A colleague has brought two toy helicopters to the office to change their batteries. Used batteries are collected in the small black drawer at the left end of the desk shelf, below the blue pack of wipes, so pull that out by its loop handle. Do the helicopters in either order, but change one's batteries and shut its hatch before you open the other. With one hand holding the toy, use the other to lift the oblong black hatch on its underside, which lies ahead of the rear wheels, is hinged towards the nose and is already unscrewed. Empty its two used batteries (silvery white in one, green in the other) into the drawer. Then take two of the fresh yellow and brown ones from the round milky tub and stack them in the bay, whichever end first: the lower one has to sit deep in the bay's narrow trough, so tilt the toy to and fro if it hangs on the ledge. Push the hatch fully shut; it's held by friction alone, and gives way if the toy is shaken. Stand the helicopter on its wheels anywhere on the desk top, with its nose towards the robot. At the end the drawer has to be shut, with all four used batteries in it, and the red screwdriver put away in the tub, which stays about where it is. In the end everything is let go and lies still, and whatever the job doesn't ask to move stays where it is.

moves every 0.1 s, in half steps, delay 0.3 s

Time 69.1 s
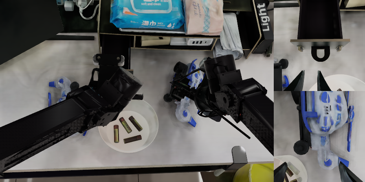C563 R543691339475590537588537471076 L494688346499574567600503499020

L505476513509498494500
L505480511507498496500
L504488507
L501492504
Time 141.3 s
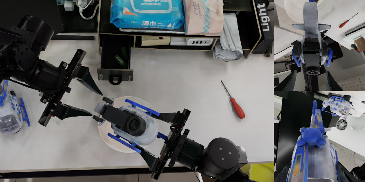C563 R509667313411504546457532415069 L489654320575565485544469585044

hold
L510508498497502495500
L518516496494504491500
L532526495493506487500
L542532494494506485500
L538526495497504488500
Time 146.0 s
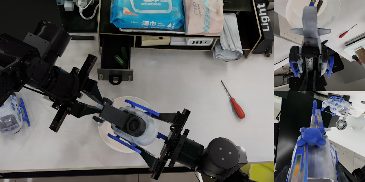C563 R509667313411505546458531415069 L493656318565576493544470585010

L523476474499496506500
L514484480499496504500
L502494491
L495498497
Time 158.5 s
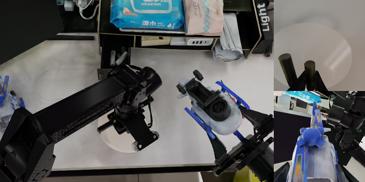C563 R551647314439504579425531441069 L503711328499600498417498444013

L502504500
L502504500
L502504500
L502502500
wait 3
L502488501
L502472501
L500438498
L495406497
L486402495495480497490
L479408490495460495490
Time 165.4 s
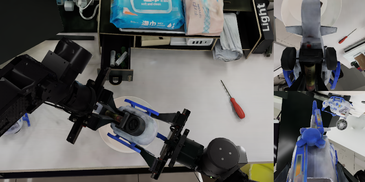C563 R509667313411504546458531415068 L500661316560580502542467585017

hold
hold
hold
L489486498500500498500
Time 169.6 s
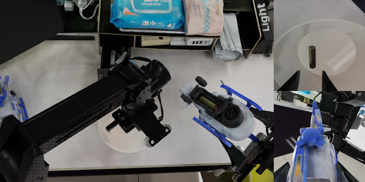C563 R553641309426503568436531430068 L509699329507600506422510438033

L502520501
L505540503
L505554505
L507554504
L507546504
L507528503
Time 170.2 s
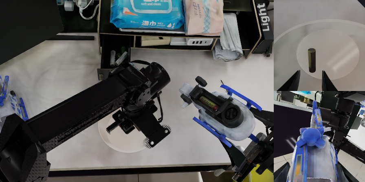C563 R553641309426503568436531430068 L509703329507600506422510438033

L504518501
L502508500
L501506498
L500504498500500500467
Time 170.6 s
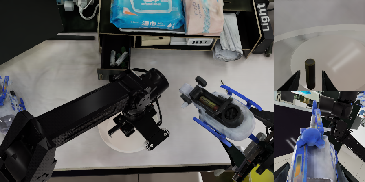C563 R553641309426503568436531430068 L510710330507600506422510438033

L501504498500500500466
L501504498500500500480
L500504498500500500487
L500504498500500500487
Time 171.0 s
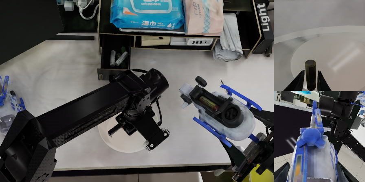C563 R553641309426503568436531430068 L510711330508599507422510438017

L502502500500500500487
L502502500
hold
L500488498
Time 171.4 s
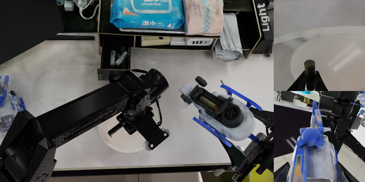C563 R553641309426503568436531430068 L510711330508599507422510438013

L497474497
L495440495
L495408495
L484396483499484494490
L470404470494470493490
L459426458489448488490
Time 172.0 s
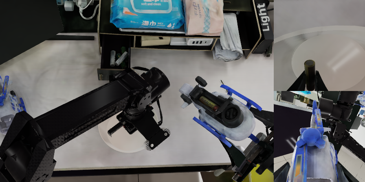C563 R553641309426503568436531430068 L510706330507600506422509438013

L457442455486432485490
L465450463483422481490
L472452478483418479490
L480454484481416480490
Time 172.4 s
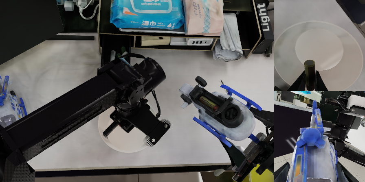C563 R553641309426503568436531430068 L505691324510599505437510423013

L483456488481416480490
R506502517500498500490 L485456489477416481490
R510506535500496500490 L488458493475416481490
R515508564502492500490 L488458494473414482490
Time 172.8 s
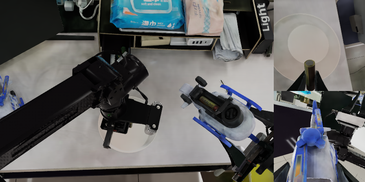C563 R553641309426503568436531430068 L500684319519598502482505402013

R518510584506490499490 L488458494471414482490
R512512594508490498490 L489460496469416483490
R503508592509488496490 L491462496469418483490
R482516580509486496490 L491462496465418483490
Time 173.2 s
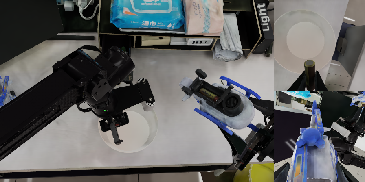C563 R555644315424504565438528427068 L499678317527596501527493404013

R467526571509486496490 L493460497465418482490
R444532542510486498490 L494460499463418482490
R431532520510488498490 L494458499461420482490
R419532488510488498490 L496460499459422483490
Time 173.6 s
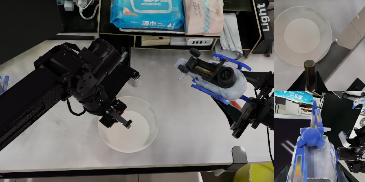C563 R554650335419504558445526421068 L498671317537593499573470438013

R417532472506492499490 L493460497459422483490
R416528456506494499490 L493460496458424485490
R418524449508496498490 L493460496455424484490
R421518443508498498490 L492462494453424484490
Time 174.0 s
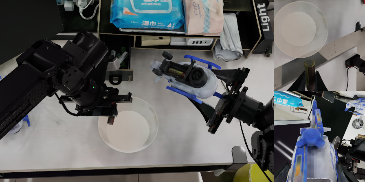C563 R540658336414504550452527416068 L498666317546589498588454488013

R420512441508498500490 L492460492451424483490
R422508440508500500490 L492460492451426483490
R424506440508502500490 L489460490449428483490
R444500454509502502490 L491466490458442487490
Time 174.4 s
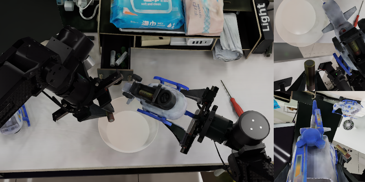C563 R526664327412505547456527414068 L496661317553585497580451535013

R462494470509504502490 L492472492467456489490
R483488490509504502490 L497482497482476492490
R496486499507504503490 L498488500493488496490
R500486502507502503490 L500490500
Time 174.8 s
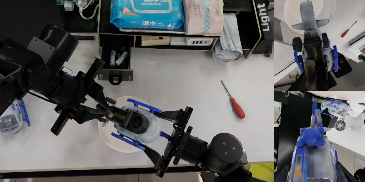C563 R510668314410507544459528413068 L494655316561579498549464579013

R500488500507500503490 L500490500
R500488500507500503490 L498490500
R500488500507500503490 L498492500
R500490500 L500492498
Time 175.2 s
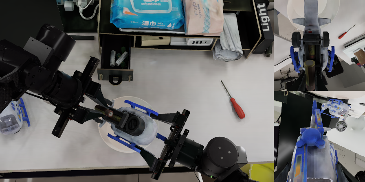C563 R509668313411507546458529414068 L494654316562578498542469585013

R500494500 L500494500
hold
hold
hold
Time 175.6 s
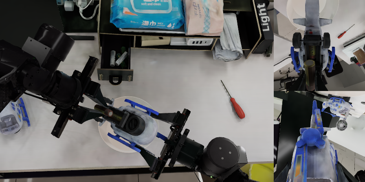C563 R509667313411505546457531415068 L494653316563578498542468585013

hold
L506508501
L512514499
L520528499500500498490
L527536502
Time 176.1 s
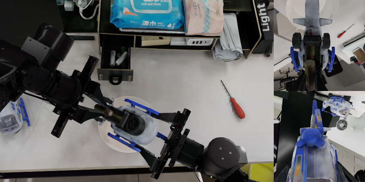C563 R509667313411504546457531415068 L494653316563578499542468585013

L526532504
L522526505
L512524506501498504490
L508524506502498508490
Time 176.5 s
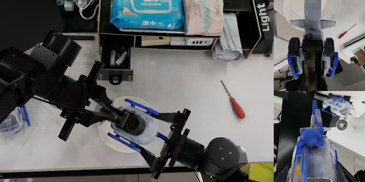C563 R509667313411504546457531415068 L498657316564577498542468585013

L502518508504498509490
L497514507504498507490
L497510505501498506490
L499508504
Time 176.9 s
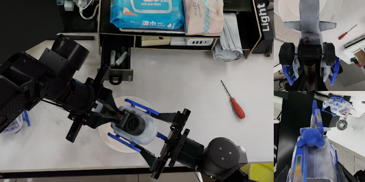C563 R509667313411504546457531415068 L500660316564577499541468585013

L499508502501498504514
L499508502501498504506
L499506502
L499504502
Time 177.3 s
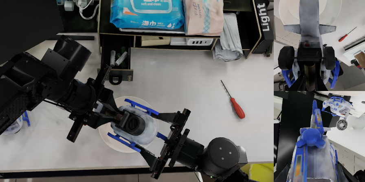C563 R509667313411504546457531415068 L500661316562579500542468585014

L498504500
hold
hold
hold
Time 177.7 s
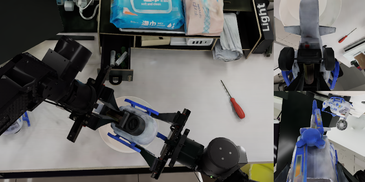C563 R509667313411504546457531415068 L500661317561579500542468585019

hold
L491486498
L483470498
L473440490496504493491
L463416484495506487491
L473408471492510481494
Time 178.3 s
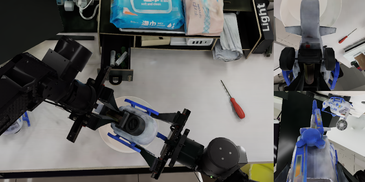C563 R509667313411504546457531415068 L499661317560580500542468585019

L484412465489512480500
L520430452490510482500
L551446445490508484500
L568466447491504490500
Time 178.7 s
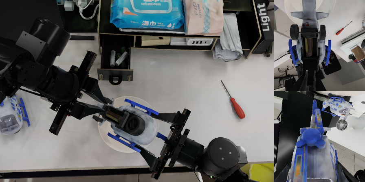C563 R509667313411504546457531415068 L494648316565576498541467585010

L568474457496500493500
L555502479502496501500
L540526497509492510500
L512538516509490514500
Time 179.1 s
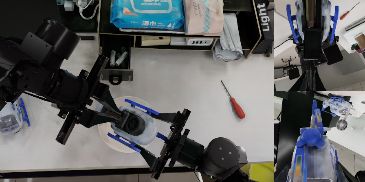C563 R509667313411504546457531415068 L501639307571570490543469585010

L492538527508492515500
L467530534507494511500
L451522536506498507500
R500496498 L441524538504498507500
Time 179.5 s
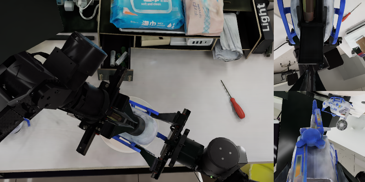C563 R509667313411504546457531415068 L509643304566575495542468585010

R499494496 L443524536503500505500
R500496498 L454532531503500505500
L466542531503502503500
L484546526505502503500
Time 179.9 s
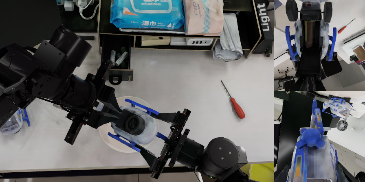C563 R509667314412505547457531415068 L500648312562578499541468586010

L497548523505500503500
L509538514
L512528509505500503500
L512514506
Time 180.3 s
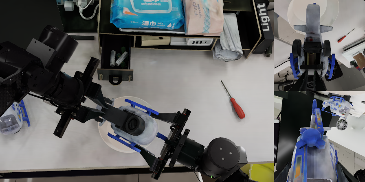C563 R509667313411504546457531415068 L494657317560580500541469586010

L509508504
L508506500
R498498499 L506504501
R497496497 L506502499
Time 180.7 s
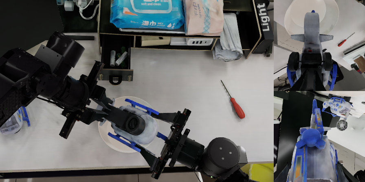C563 R509667314412505546457531415068 L495661319558581502542468585010

R497496497 L506500499
R499496496 L506500499
R500494498 L508498498
R498496499 L508498498
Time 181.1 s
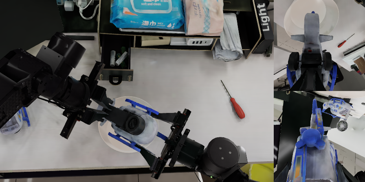C563 R509668314412505547457531415068 L495662319557582503542468585010

R497496497 L506498499
R500496498 L505498497
L503498497
hold
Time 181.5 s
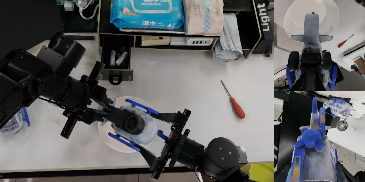C563 R509668314412505547457531415068 L496662319557582503542468585010

hold
hold
hold
R509498512503500493490 L489486498497500497500
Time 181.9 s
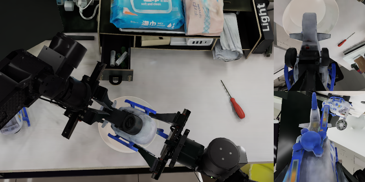C563 R509667313411504546458531415068 L496662319558581502542468585010

R517496521505500486490 L479474499497502495500
R534496539510500471490 L466470506502506500506
R545508553510500455490 L456472514510510506506
R550522556511498442490 L467508532528518524500
R551532552514496437490 L480546546544524541500
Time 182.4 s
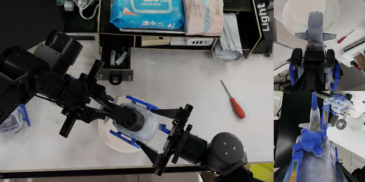C563 R511663315411505545460537416068 L495659319561579500542468585011

R551540543516494435490 L487568560558528554500
R549540542515494433490 L490564570565528557500
R547542536515492433490 L493556574567528556500
R551544535515494433490 L494550571567526556500
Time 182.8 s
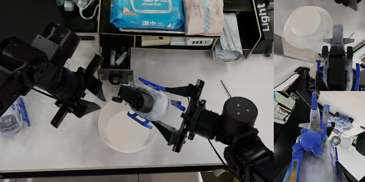C563 R518662326414523546473555421068 L492660323553585505553462575015

R552546529515494433490 L496540569567526556500
R551544527516494435490 L496534569567526556500
R551544523516494435490 L499528564567526556500
R550544521517496434490 L500522560566524554500
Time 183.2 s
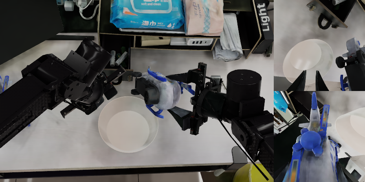C563 R526665335428549549504573432068 L494674333526591534581461543015

R551544517517496432490 L505518554564522553500
R551542515517494432490 L508516552561522549500
R552542512516496435490 L506510542548514538500
R552542512516496435490 L502502534537508528500
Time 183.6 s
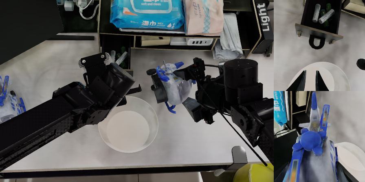C563 R534670341448565556534575444068 L496683341509578562597479513015

R551542509517496434490 L494490526524500517500
R551544507517496434490 L490486517514496509500
R552540504519498432490 L486486511507494504500
R552538504521498431490 L485488508507494504500
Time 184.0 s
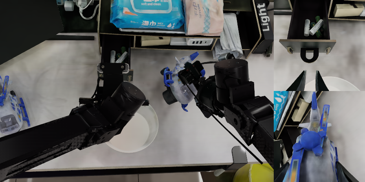C563 R540674345469571563560566455068 L499688346504563578600496498015

R554536502521500431490 L485490508507494504500
R556534501521500431490 L485488508507492504500
R553532498521500431490 L489490507505494503500
R552532496523500431490 L493492504
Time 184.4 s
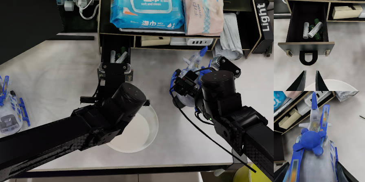C563 R547681346494567574585542468068 L499688347504560580600499496015

R544540496516502445490 L497496503
R536546496511506460490 L498496500
R526542496505506476490
R521536495501508485490
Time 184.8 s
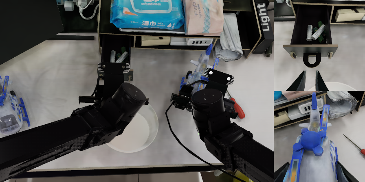C563 R554688346512554583596513477068 L498687348501558581600500498015

R521520495500508490490
R523512493498508492490
R522510491498508490490
R521512491496508491490
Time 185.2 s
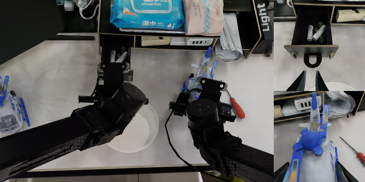C563 R555694347516549586598504479068 L498687348501558581600501499015

R521510491496508491490
R522512491496508491490
R516512490496506493490
R511508493497504495490
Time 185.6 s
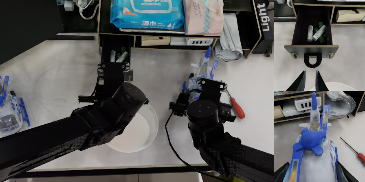C563 R555694347517548586598504479068 L498687348501558581600501499015

R505504497
hold
hold
hold
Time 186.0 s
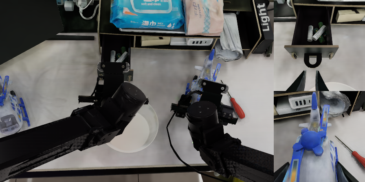C563 R557695346520548585597501476068 L498687348501558581600501499015

hold
R500502498
R500504498498502499490
R499508496
R501512494496504499490
R499512496
R501512498
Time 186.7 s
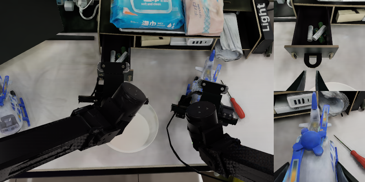C563 R558696346522549585597499475068 L498687348501558581600501499015

R500508502
R500508502
R500510500
R500514498
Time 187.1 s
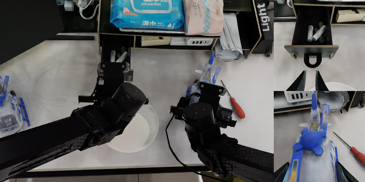C563 R558698345523550583597497474068 L498687348501558581600501499015

R499516496
R499520496
R500500500500500500490
R500500500
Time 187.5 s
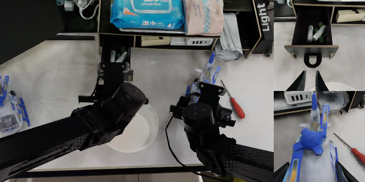C563 R558698346524548584596499473068 L498687348501558581600501499015

hold
hold
hold
R500502498500500500521 L500504510
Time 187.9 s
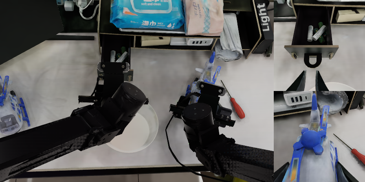C563 R558698346525547585596499473068 L498687348501558581600501499015

R500504498500500500521 L500506518
R500502498500500500517 L502514536
R500506498 L506524550
R494500485 L509520549
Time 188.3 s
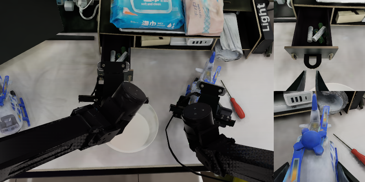C563 R558698346525547585596499472077 L498686349500558582600500499015

R492492473 L510514543
R486476442 L510510541
R487468417496500501500 L510510541
R501482407484494500500 L504508552
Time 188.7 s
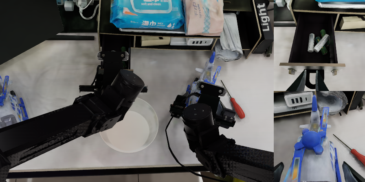C563 R557697345524546585596499473086 L497688357499558582600501501015

R517500408471488501500 L504508561
R532522417455476502500 L503508567
R537532428446466505500 L503508567
R542536451439458504500 L505508567
